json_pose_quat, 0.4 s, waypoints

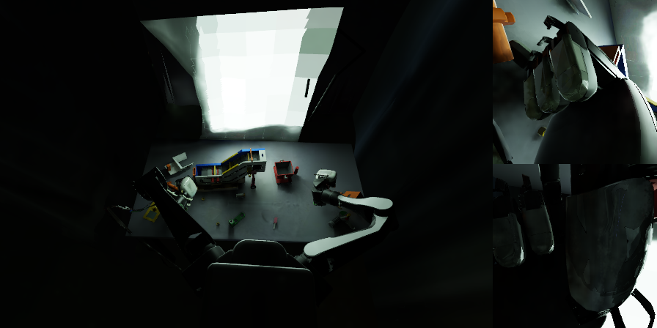R 431 -309 57, 11 14 -98, -86 51 -2, 28, tips 30 98 74, 32 44 78, 27 73 8, 43 70 -3, 56 69 -17. L 364 411 19, 17 37 -91, 91 -42 0, 18, tips 27 -91 78, 28 -46 80, 22 -72 16, 38 -71 6, 54 -70 -5. Camera -198 31 1221, 54 4 -84, 9 -100 2
{"right": {"position": [0.431, -0.309, 0.057], "rotation": [0.083, -0.494, 0.865, 0.036], "gripper": 0.028, "thumb": [0.030, 0.098, 0.074], "index": [0.032, 0.044, 0.078], "middle": [0.027, 0.073, 0.008], "ring": [0.043, 0.070, -0.003], "little": [0.056, 0.069, -0.017]}, "left": {"position": [0.364, 0.411, 0.019], "rotation": [0.115, -0.824, -0.526, -0.176], "gripper": 0.018, "thumb": [0.027, -0.091, 0.078], "index": [0.028, -0.046, 0.080], "middle": [0.022, -0.072, 0.016], "ring": [0.038, -0.071, 0.006], "little": [0.054, -0.070, -0.005]}}

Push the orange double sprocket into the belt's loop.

{"right": {"rotation": [0.083, -0.495, 0.864, 0.036], "gripper": 0.032, "thumb": [0.030, 0.097, 0.074], "index": [0.032, 0.045, 0.078]}, "left": {"position": [0.346, 0.372, 0.062], "rotation": [0.111, -0.855, -0.478, -0.171], "gripper": 0.000, "ring": [0.037, -0.071, 0.006]}}
